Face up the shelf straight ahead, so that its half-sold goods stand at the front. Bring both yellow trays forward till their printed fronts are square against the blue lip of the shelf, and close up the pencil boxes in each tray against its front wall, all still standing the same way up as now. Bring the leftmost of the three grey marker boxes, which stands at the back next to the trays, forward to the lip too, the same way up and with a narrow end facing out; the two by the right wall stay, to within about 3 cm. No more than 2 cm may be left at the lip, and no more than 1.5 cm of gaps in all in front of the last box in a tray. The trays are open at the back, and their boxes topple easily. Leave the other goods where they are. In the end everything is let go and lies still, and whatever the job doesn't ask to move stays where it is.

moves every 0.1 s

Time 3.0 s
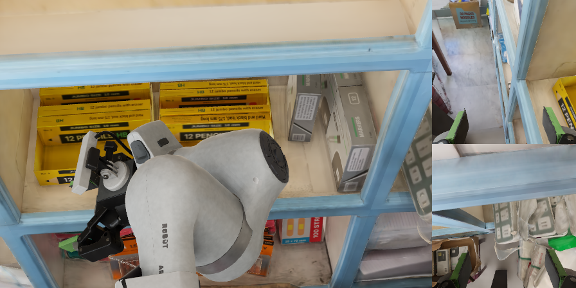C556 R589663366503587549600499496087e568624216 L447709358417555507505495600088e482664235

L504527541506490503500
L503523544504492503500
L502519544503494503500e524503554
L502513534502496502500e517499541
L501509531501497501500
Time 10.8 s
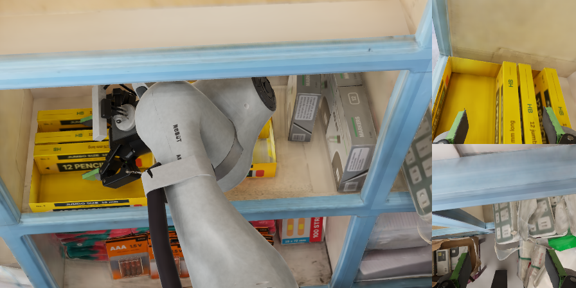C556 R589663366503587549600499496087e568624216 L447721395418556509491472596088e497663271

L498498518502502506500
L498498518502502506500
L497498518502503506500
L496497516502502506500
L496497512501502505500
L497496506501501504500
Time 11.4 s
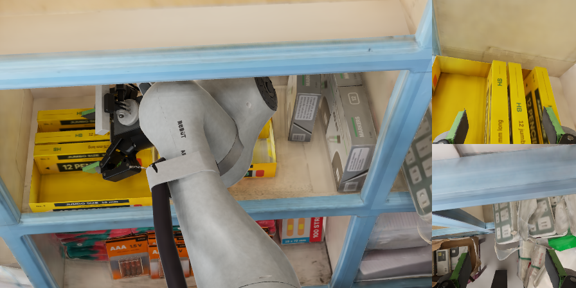C556 R589663366503587549600499496087e568624216 L446721400416553511493470595088e498665274

L499497502
L500497499
L501498498
L501499497
L501499496
L501499496
L501499496
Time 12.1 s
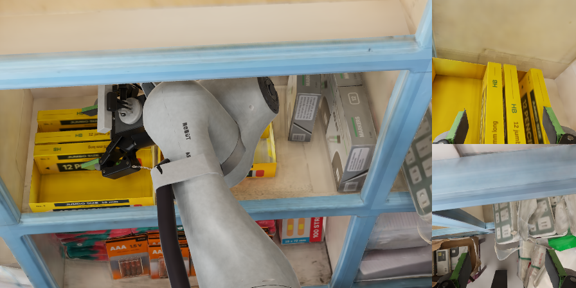C556 R589663366503587549600499496087e568624216 L446721401415551512495469595088e499667274

L501499496
L500499497
L499499497
L498500497
L498501497
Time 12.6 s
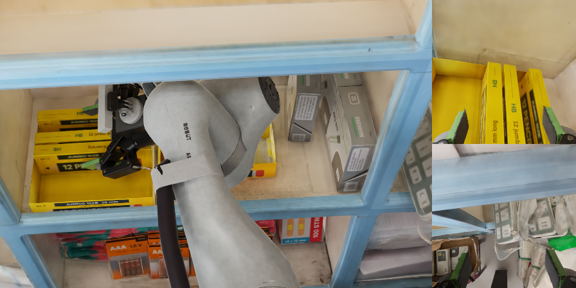C556 R589663366503587549600499496087e568624216 L446720400415551512495469595088e498667273

L499501497
L500501497
L501501498
L502501499
L502501499
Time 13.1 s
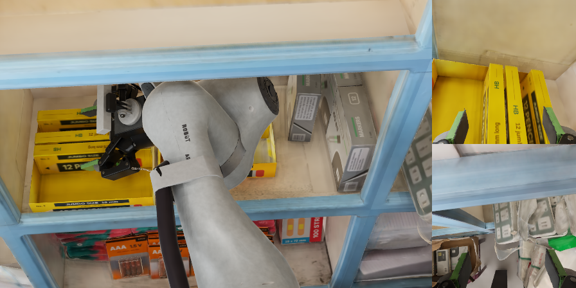C556 R589663366503587549600499496087e568624216 L446720400415551512495469595088e498667273

hold
hold
hold
hold
hold
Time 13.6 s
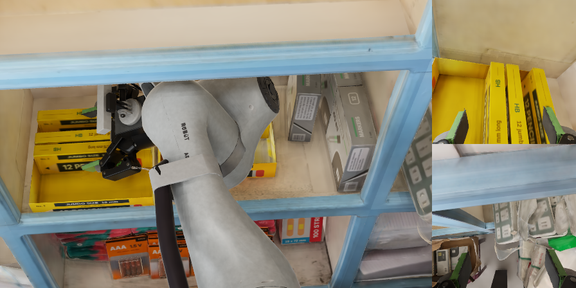C556 R589663366503587549600499496087e568624216 L446721400415552511495470595088e498666273

hold
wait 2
L499504503507502497500
L500508505513504493500
L501513506520506490500
L502515504524507488500
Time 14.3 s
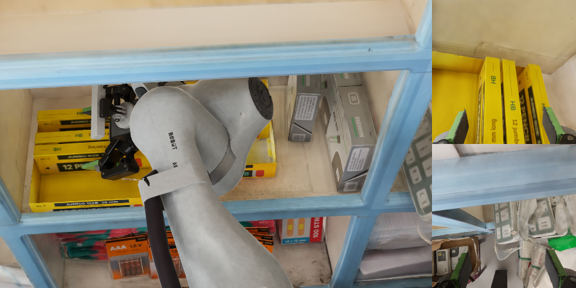C556 R589663366503587549600499496087e568624216 L446722401418555518496464593088e498666271

L502515502525507487500
L501516502526507488500e493505463
L499514503520504492500
L499514503513502495500
L500510507507500496500
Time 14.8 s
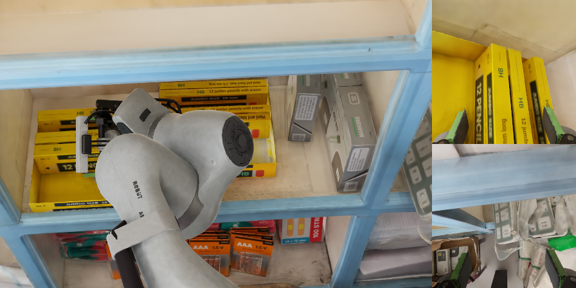C556 R589663366503587549600499496087e568624216 L446727401427558537498444583088e496667260

L502507512505500497500
L502505517505499497500
L501505521504499497500
L502506524504499497500e505498523
L503506526503499497500e505498526
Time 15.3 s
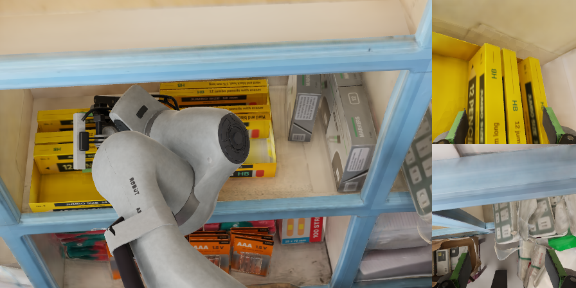C556 R589663366503587549600499496087e568624216 L445727404428557538497442582088e496667262

L504507527503500497500
L504507527503500497500
L505506522502500498500
L506506517
L506506513
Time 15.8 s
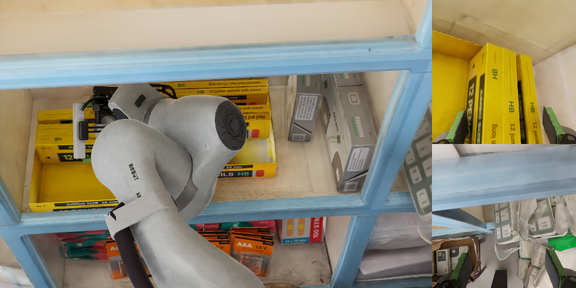C556 R589663366503587549600499496087e568624216 L445727409428558538496442581088e497667268

L506506511
L506503509495499501500
L505500508489497503500
L503497506483495505500
L502494505479495505500
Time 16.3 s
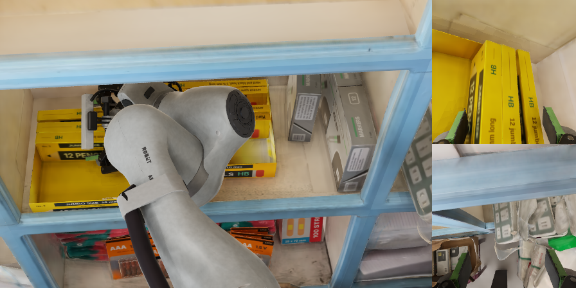C556 R589663366503587549600499496087e568624216 L446728410424558531497450586088e498666273

L502492504477495506500
L501491503477495506500
L502493501477496507500
L502495501478496509500
L502498500478497510500
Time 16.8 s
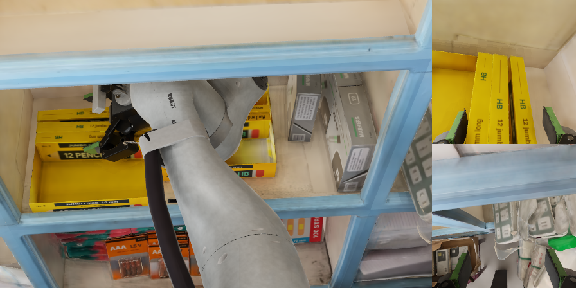C556 R589663366503587549600499496087e568624216 L445725411417555511495474597088e498662286

L503501499477497511500
L503503499477498511500
L502503500477498511500
L502502500484498508500
L501502500490499506500
